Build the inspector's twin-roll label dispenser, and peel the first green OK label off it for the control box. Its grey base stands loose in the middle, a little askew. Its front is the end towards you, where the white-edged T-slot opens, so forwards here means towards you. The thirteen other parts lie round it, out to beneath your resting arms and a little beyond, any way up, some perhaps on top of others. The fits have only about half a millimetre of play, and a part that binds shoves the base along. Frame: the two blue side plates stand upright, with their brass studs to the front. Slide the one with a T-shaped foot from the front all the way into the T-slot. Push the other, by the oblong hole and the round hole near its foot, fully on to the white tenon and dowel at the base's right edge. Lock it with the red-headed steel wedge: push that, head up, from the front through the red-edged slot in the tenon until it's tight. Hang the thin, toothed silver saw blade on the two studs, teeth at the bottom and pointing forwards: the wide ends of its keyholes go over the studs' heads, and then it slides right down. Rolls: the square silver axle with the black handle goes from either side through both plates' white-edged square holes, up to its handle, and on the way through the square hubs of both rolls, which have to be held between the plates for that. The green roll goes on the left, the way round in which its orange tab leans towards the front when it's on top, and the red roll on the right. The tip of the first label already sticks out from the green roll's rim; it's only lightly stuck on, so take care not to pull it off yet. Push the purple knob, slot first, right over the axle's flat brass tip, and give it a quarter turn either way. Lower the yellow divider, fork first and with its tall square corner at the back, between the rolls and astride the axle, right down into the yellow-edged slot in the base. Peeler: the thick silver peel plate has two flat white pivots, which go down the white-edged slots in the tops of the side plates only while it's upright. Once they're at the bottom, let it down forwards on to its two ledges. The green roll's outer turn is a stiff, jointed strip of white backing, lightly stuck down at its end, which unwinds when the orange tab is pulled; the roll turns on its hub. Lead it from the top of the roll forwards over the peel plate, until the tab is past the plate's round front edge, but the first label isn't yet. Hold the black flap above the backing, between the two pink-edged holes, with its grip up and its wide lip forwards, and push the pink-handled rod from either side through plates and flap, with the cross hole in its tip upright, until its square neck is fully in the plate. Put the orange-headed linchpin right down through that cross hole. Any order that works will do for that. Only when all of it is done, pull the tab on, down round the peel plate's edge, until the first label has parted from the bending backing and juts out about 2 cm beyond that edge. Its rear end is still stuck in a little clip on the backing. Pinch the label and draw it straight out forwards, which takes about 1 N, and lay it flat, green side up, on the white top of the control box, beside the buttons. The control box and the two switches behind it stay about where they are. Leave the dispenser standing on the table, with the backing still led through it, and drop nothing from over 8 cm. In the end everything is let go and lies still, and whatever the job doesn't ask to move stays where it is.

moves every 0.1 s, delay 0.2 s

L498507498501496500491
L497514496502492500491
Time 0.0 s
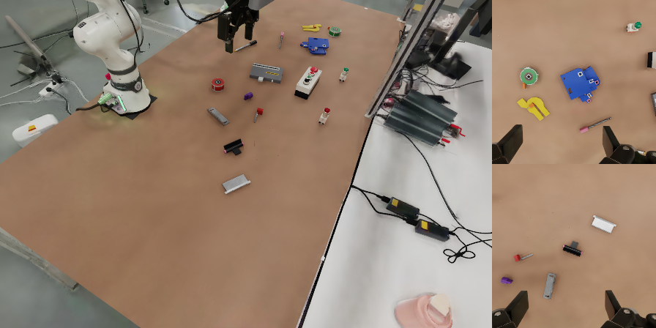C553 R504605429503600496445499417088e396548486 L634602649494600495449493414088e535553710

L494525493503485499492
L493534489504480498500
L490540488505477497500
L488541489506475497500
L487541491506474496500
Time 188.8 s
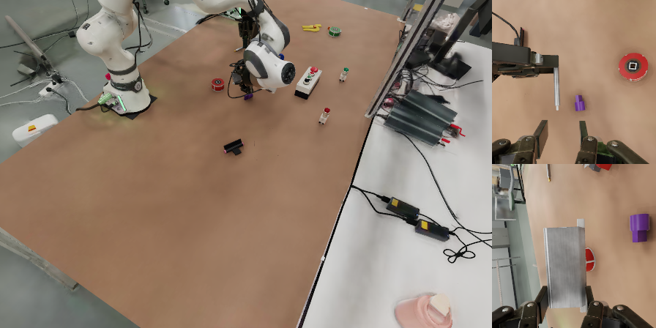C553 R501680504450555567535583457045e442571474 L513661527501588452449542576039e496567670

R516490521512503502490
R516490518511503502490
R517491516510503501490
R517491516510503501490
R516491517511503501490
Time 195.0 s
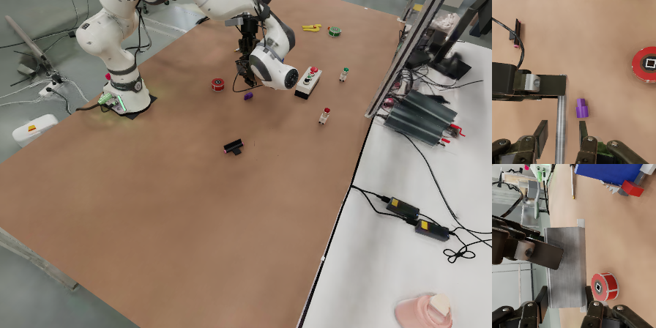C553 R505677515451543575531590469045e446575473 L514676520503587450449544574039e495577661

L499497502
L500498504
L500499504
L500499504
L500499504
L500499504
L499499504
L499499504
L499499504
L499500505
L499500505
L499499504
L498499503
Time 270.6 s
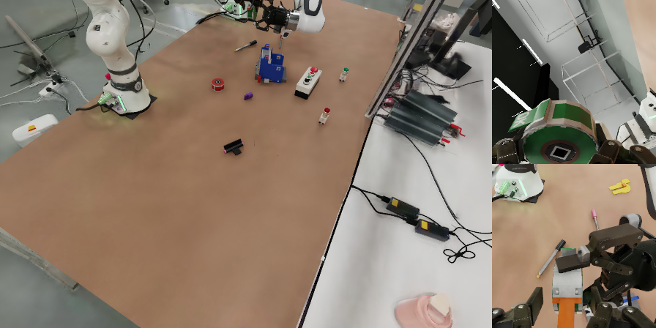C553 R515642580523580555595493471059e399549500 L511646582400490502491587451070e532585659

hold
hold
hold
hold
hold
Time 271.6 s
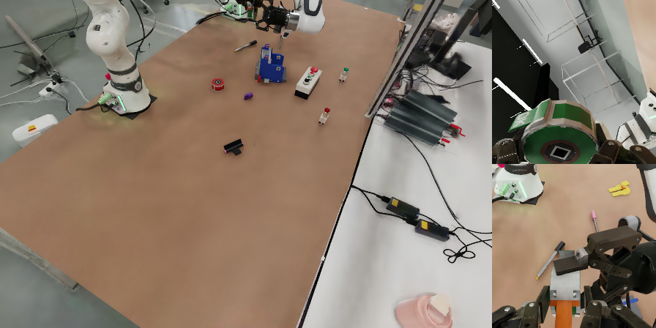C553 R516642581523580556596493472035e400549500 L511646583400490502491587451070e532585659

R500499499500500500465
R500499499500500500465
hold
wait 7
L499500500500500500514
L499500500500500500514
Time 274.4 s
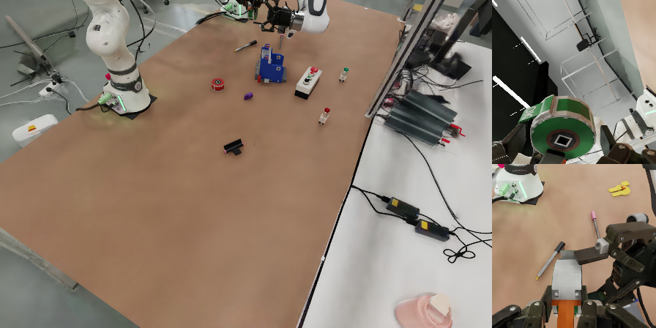C553 R516642581523579556596492471034e400549500 L520647583400490499492587451083e536588659

L514503499500503500500
L511502500500503500500
L511501500500503500500
L511501500
L511500500
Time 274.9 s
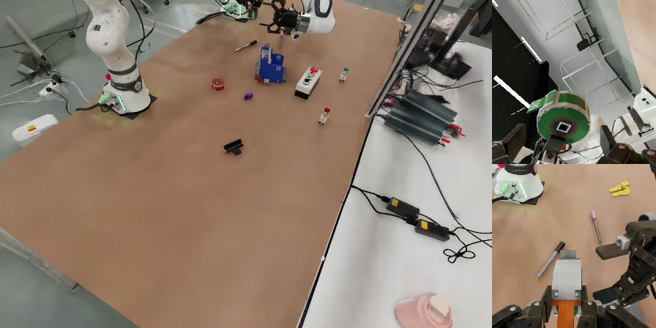C553 R516642581523579556596493472034e400549500 L525648582400490500491586450083e540591658

L511501500
L508500500
L505500500
L503500500
L501499501
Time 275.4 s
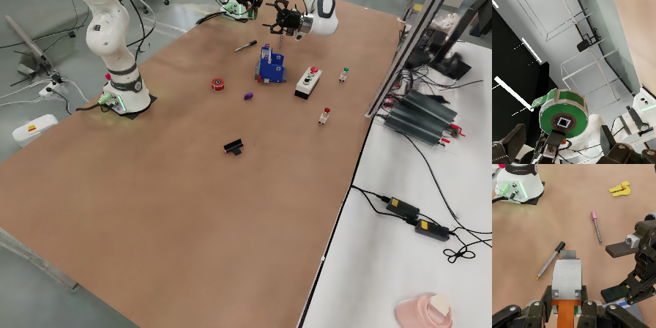C553 R516642581523579556596493472034e400549500 L528648582400490500491586450083e542593658

hold
hold
hold
hold
hold
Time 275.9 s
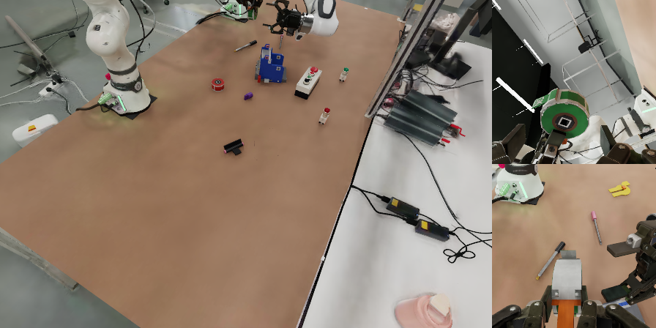C553 R516642581523579556596493472034e400549500 L528648582401490502490586451083e542594658

hold
hold
hold
R504503497499503503490 L512502500499500499461
R508505495498506506490 L525504501498500499461
R508504495498506505490 L525508505491499496462
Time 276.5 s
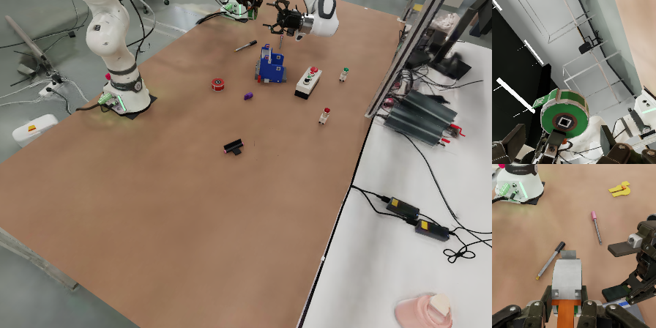C553 R516642580523580556595493471034e400549500 L530648582401490502490586450074e543595658

R507504498498504504490 L521512509484498495479
R506503501499503503490 L511515512477497493500
R505504502498502502490 L502514513474498492500
R513507497497507507490 L496513512473497491500
R521510493495513511490 L493513512472497490500
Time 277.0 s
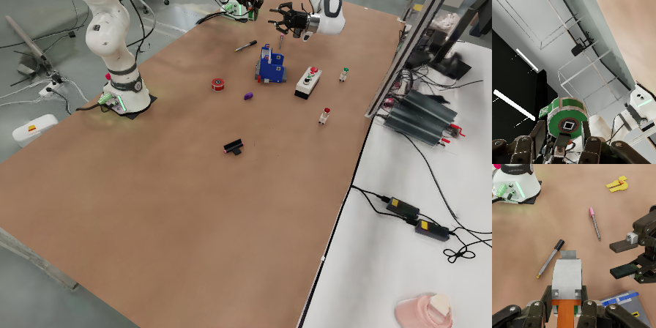C553 R516642579522580555595496468034e401549500 L537652586400496502496576436044e545596658

R529512490495518514490 L490511512472496490500
R534513489495520516490 L489508514472496490500
R536514490495521516490 L489506515472496490500
R537513490495521516490 L489506516472497490500
R537511491495522515490 L489506517472497490500e484457521
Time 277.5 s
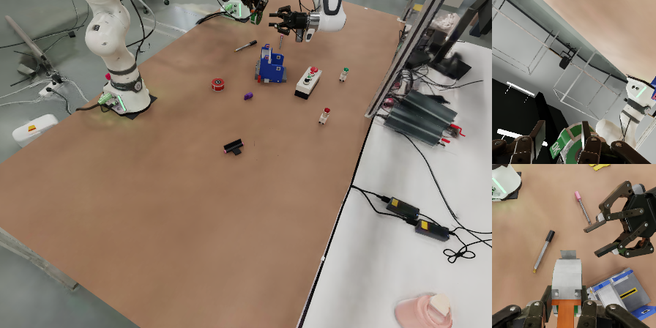C553 R523644573519588544586506449034e406551500 L537658590400507501503550414044e543592660

R536509492495522514490 L489507517472498489500e485458522
R536507493494523513490 L489507518472498490500
R535506494494523512490 L487506518472499490500
R534506495493523512490 L486506518472501490500
R534507495493523511490 L485507518472501490500
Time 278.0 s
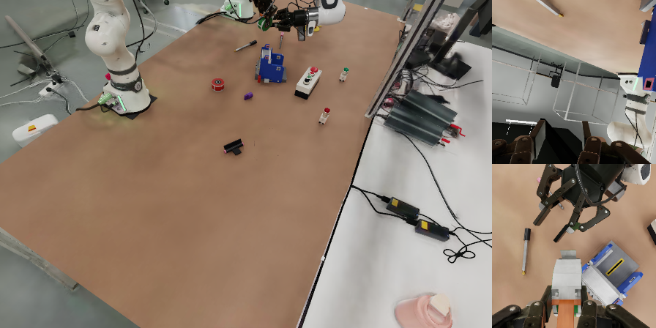C553 R534646565514594530563516424034e419555500 L538663596402521497506514401044e539583664

R535510495492523510490 L485507519472502489500
R536513495492523510490 L486508519472503489500
R537521496491523509490 L487507520472503489500
R537529496491524508490 L488507521473504488500
R536539496491523507490 L488507521473504488500
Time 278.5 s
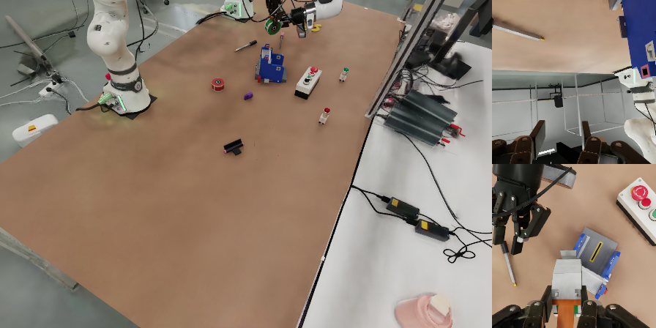C553 R543647560508598519538514409034e428560501 L537667600405530493502483401044e536576668

R535547497491522506490 L487507521474505488500
R527539500493515504490 L487504518480503491500
R526540501493514503490 L487504518481504491500
R523537501493513502490 L488505518480505490500
R519530501494511502490 L489504516483504491500
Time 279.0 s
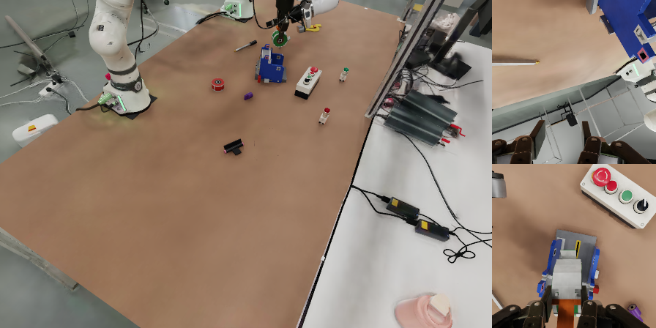C553 R552659556503600509513508401034e440569505 L536671604408538490492457410044e533569673

R516530503494509501490 L489503516483504492500
R514528503495508501490 L489502516484504492500
R512527503495507500490 L490503516485504492500
R511524504495506500490 L490502515487504493500
R508522504496504499490 L489501515488504493500
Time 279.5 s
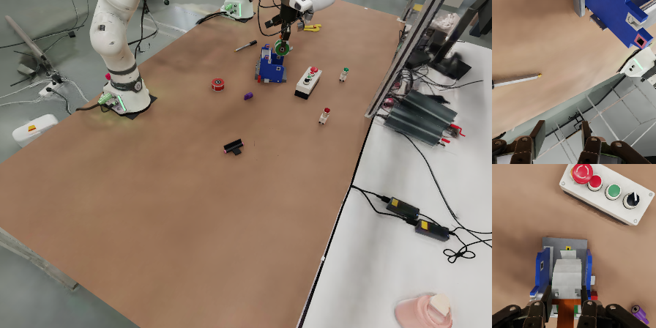C553 R556668554501600504501504400034e446575507 L536674607411544487482442420044e531565677

R506520506497503499490 L489501514488503493500e493482524
R505519506497502499490 L490501513489503493500
R505518506497501498490 L489500513489503494500
R505519506497501498490 L489500513489503494500
R505519506497501498490 L489500513490503495500
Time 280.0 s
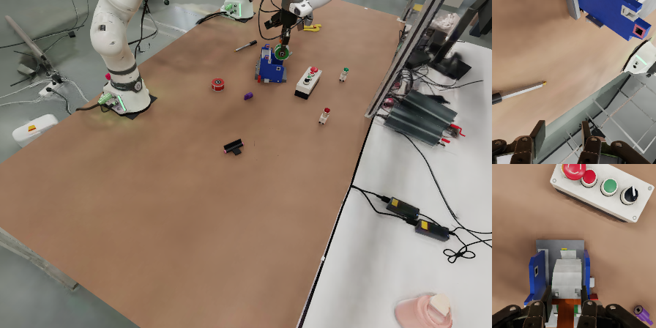C553 R556672553499600502497502400034e447577508 L536676609414549486474434429044e530563680

R505517506498501498490 L489499511492502496500
R506515506498501497490 L489498510494502497500
R506512506498501497490 L489497508496501497500
R506511506498501497490 L490497507497501498500
R505511506498501497490 L490497507497501498500
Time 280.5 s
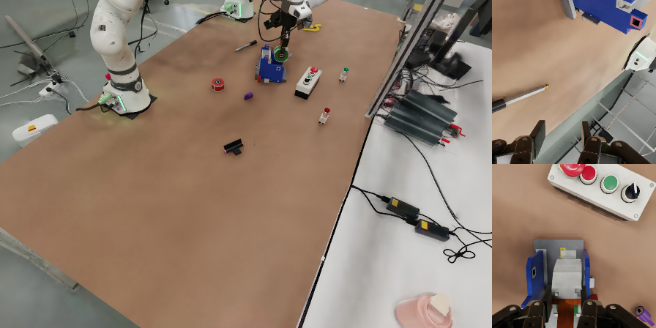C553 R556674553499600502497502400034e448578509 L536676611415550485472431433044e529561682

R505511506498500497490 L490497507497500498500
R503511506 L490497507497500498500
R502508504 L492497507
R501505501 L495497505
L498499503
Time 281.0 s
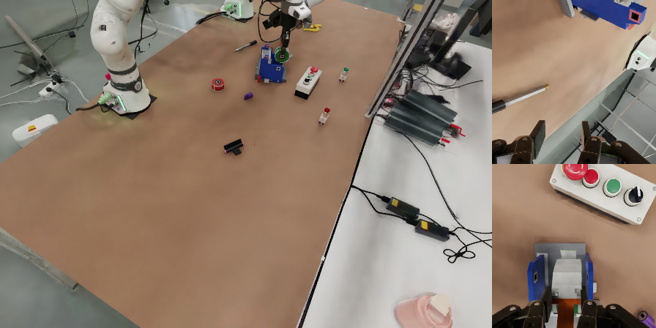C553 R557677555501600500497500400034e448579510 L534676612416551484470430435044e529560684

R500498498
R500497498 L501503498
R499497499 L502503498
R499497500 L502503498
R499497500 L502503498
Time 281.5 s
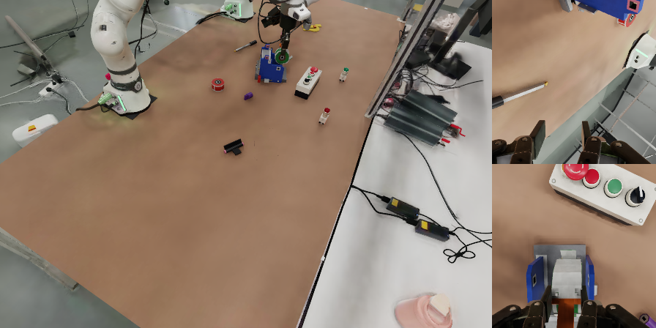C553 R557677555502600500496500400034e449579510 L533675613416551483470430436044e528558687

R499497500 L502503498
R499497500 L502503498
R499497500 L502503498
R499498500 L502503498
L502503498
L502502498
R498501500 L501501498
R498501500
R498501500
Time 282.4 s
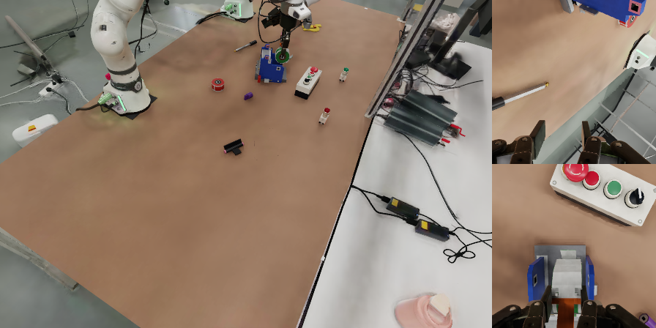C553 R557677555502600500496500400034e448579510 L533676612416552484470430435044e528559686

R498501500
R498501500
R498501500
R498501500
hold
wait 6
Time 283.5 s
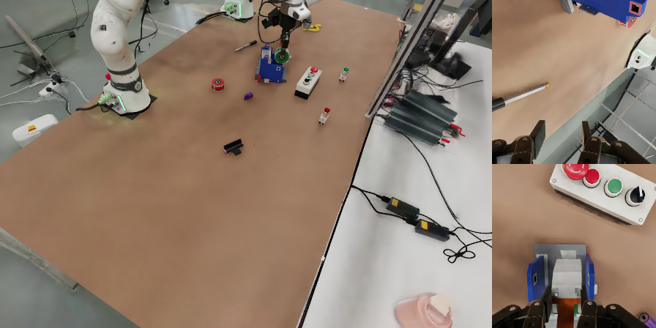C553 R557677555501600500496500400034e448579510 L533676612416551484470430435044e528559686

R498504500 L500503504493503497500
R497509500 L499507508487506493500
R497508500 L499511512482509490500
R499506500 L497513516479510487500
R502502501 L495511520478511486500
R504500502 L494508521478511485500
R504500502 L493506522478511485500
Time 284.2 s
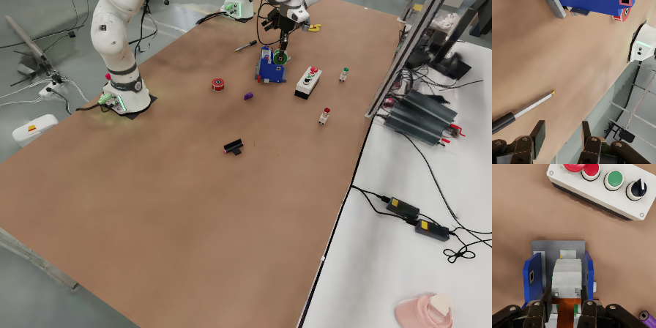C553 R555679554500600499497499400034e448579510 L534681615420557482454421458044e527557688

R504500502 L493505522478512484500
R503500501 L493505522479512484500
L493506522479513484500
L493506522480513484500
L494507522480514484500
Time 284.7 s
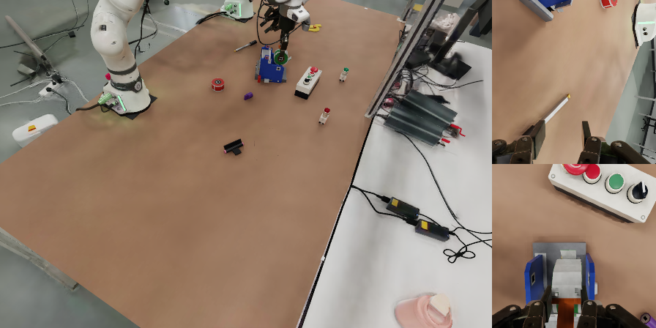C553 R556679555501600500497500400034e448579510 L533685620426564478438423486044e525554694

L494507521481514483500
L493507521481515483500
L493506520481515483500
L492506520481515483500
L493506519481515483500
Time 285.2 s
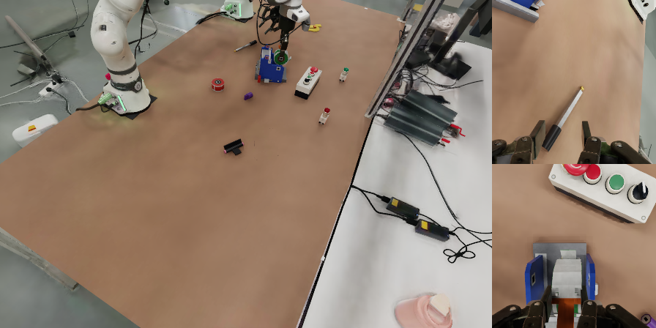C553 R556679555501600500497500400034e448579510 L533690626434571475425436516044e523551701

L493505518481515483500
L492505517482515483500
L492505515482514483500
L492504514482514484500
L492504514483514484500
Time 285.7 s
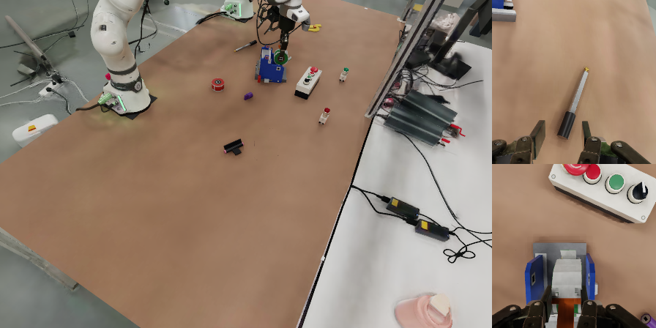C553 R556679555501600500497500400034e448579510 L533695632443578473421459546044e521549707

L493503513484513485500
L494502511486511486500
L494500508490507489500
L495499507491506490500
L495499507491506490500
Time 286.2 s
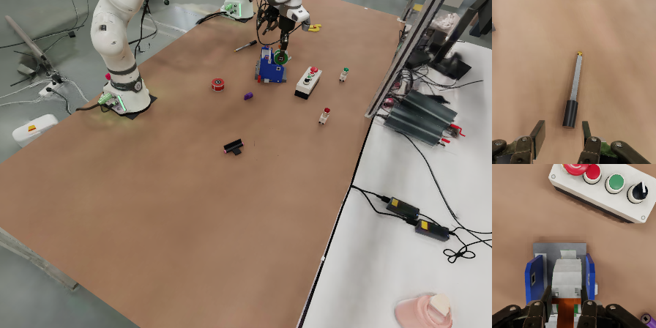C553 R556679555501600500497500400034e448579510 L532699637451582469427481565044e519548711

L496498506492504492500
L496498507493504493500
L496498506493504493500
L496497505494503493500
L496497505494503493500
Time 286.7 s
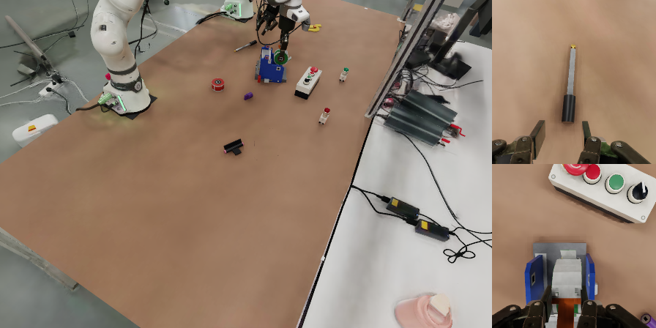C553 R556679555501600500497500400034e448579510 L531700638455583467432492573044e519548712

L496496504495501494500
L496495504496500496500
L497494503497499497500
L497494502497498497500
L497493502498498497500
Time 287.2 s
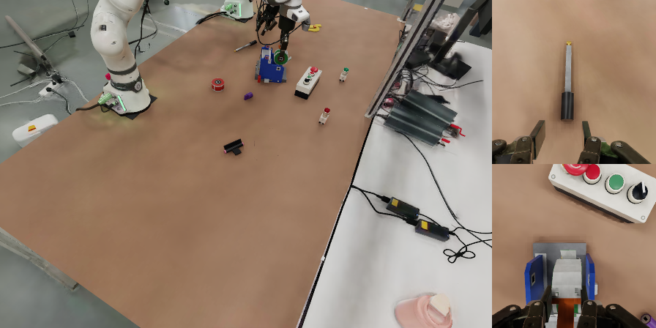C553 R556679555501600500497500400034e448579510 L531701639456583467435496576044e518548713

L497494502498498497500
L497493502498498498500
L497494501
L499496501
hold
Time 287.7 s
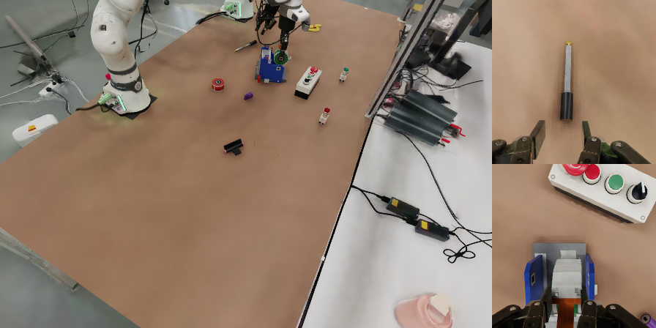C553 R556679555501600500497500400034e448579510 L530700640459584465434499575044e518548715

hold
L502502499
L502502499
L502502499
L502502499
L502502499
L502502499
L502502499
L501502499
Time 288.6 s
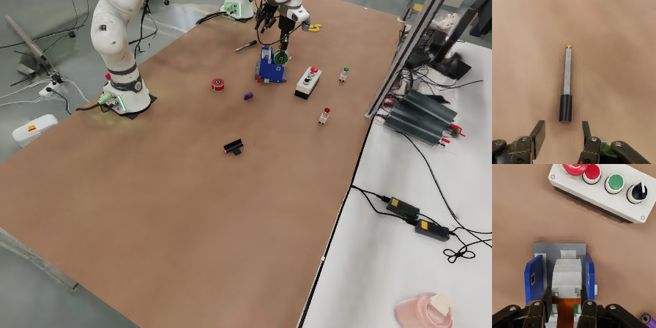C553 R556679555501600500497500400034e448579510 L530699640459584464433499574044e517547717

L498510496
L496517494
L493524493500501500500
L492530493500503499500
L492531493501504499500
L493529492501504499500
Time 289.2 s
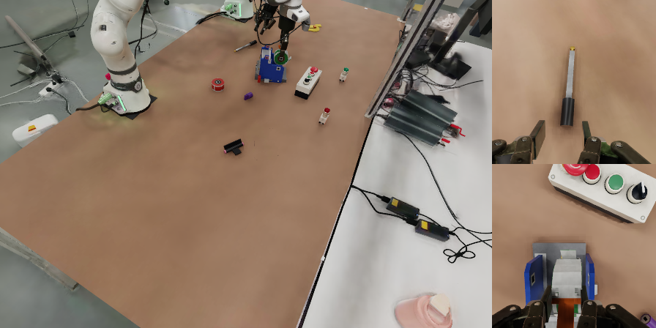C553 R556679555501600500497500400034e448579510 L529702638459583461431500572044e517548712

L495522493501504499500
L495518494500503499500
L495515494
L495512495
L494512495500503500500
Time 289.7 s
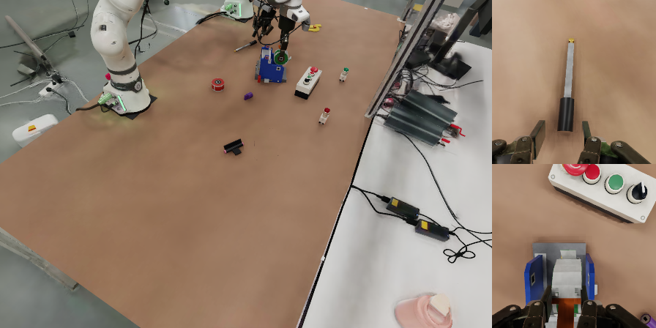C553 R556679555501600500497500400034e448579510 L527709636460584463431500573044e517550701

L494512495500503500500
L495511496499503500500
L495511497499503500500
L496511497499503500500
L496509498
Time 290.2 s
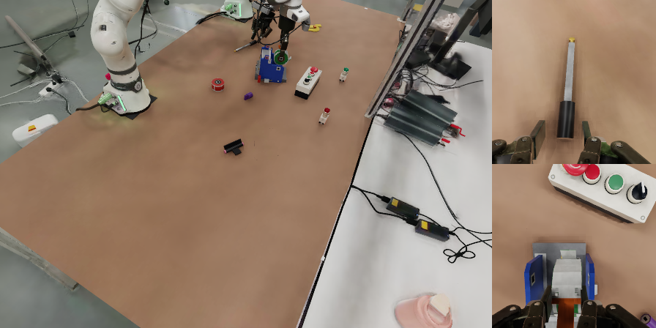C553 R556679555501600500497500400034e448579510 L526711635460584463431500573044e517552697

L497507498
L497506498
L498505499
L497504499
L497504499
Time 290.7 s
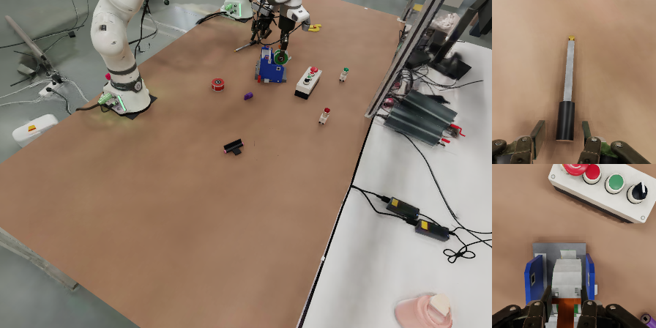C553 R556679555501600500497500400034e448579510 L525712634460584463432500573044e517552695

L498504499
L500504500
L502502500
L503501500
L502499500
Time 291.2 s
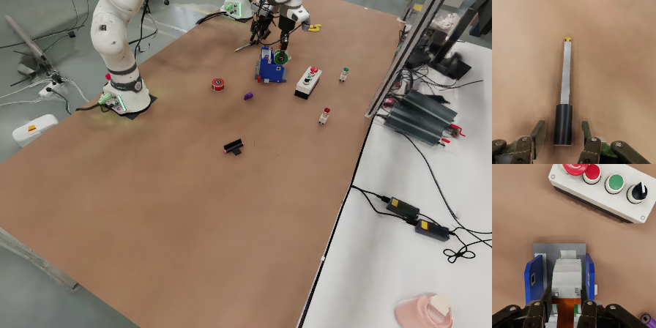C553 R556679555501600500497500400034e448579510 L524714634459584463434500575044e517553693

hold
hold
L499498500
L499498500
L499498500
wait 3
L499498501
L499497501500500498500
L499497501
L499497501
L500497502
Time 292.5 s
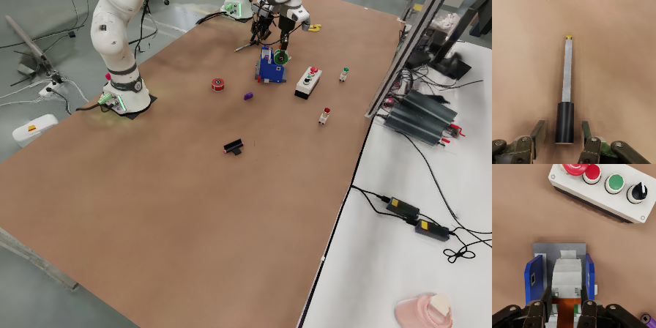C553 R556679555501600500497500400034e448579510 L525714634459584464434500575044e517553693

L501497502
L500497502
L499497502
L498497502
L498498501
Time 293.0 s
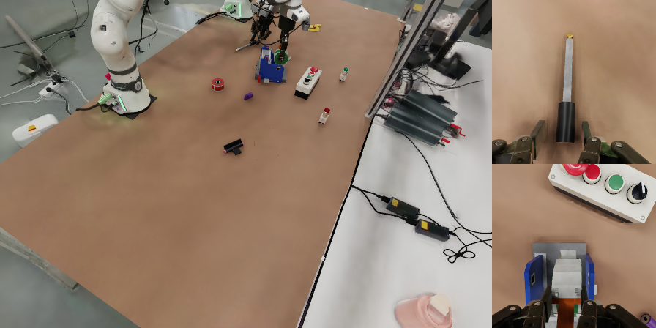C553 R556679555501600500497500400034e448579510 L525714634461584463433501575044e517553693

L498499501
hold
hold
hold
hold
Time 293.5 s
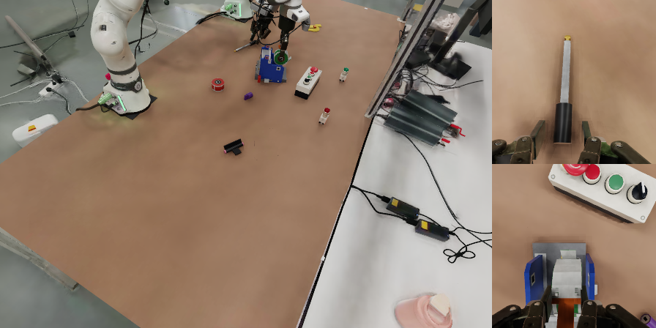C553 R556679555501600500497500400034e448579510 L524713634461584463434502575044e516552695

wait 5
L501502499
L501503499
L501504499499500501500
L501504499
L500504499
L500504499
L500505499
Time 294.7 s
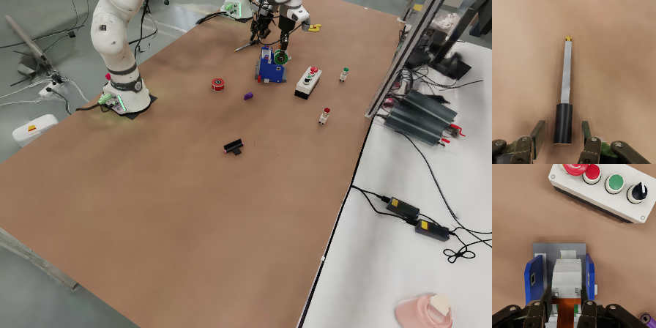C553 R556679555501600500497500400034e448579510 L524713634461584463433502574044e516552695

L500505500
L500505500
L501505500
L501504499
L501502498
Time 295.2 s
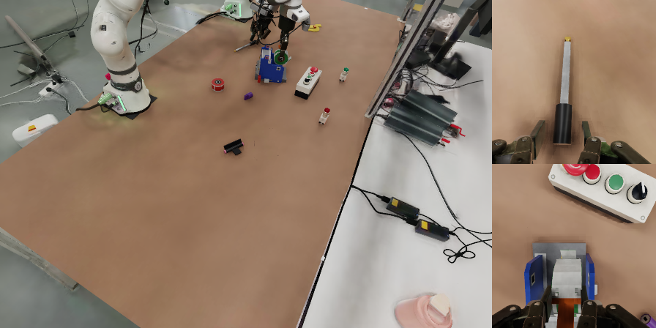C553 R556679555501600500497500400034e448579510 L524713635460584462433502575044e517553694

L501501497
L501500498
hold
hold
hold
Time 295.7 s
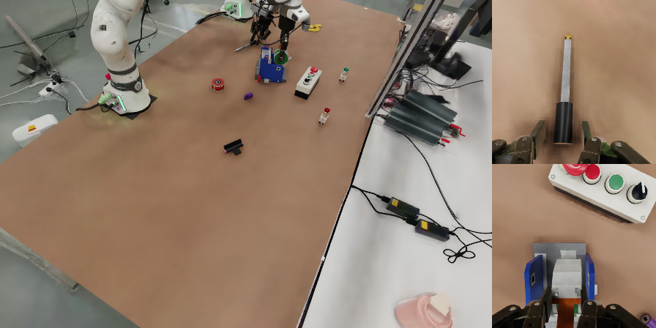C553 R556679555501600500497500400034e448579510 L525714634460584462434502575044e517553693

hold
L499499500500500500460
L499499500500500500460
L499499500500500500460
L499499500500500500474
L499499500500500500480
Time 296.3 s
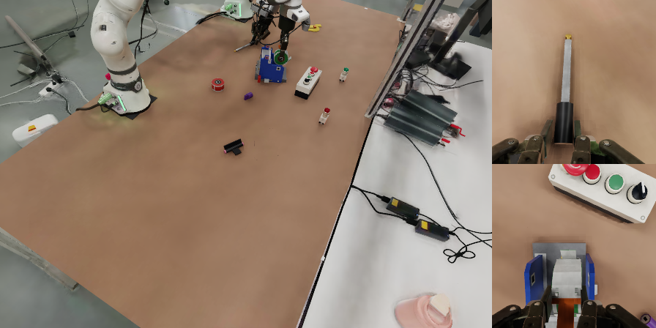C553 R556679555501600500497500400034e448579510 L525714634460584462434502575020e517553693

L499499500500500500480
L499499500500500500480
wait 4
L499492500
L499484500
L499472500
L499460501
L500453502
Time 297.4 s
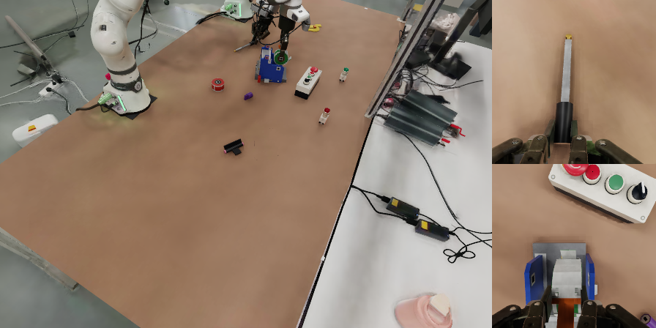C553 R556679555502600500497500400034e448579510 L524713634459584463434501575020e517552696

L499450505
L499461508
L499473509
L501485510
L503492509
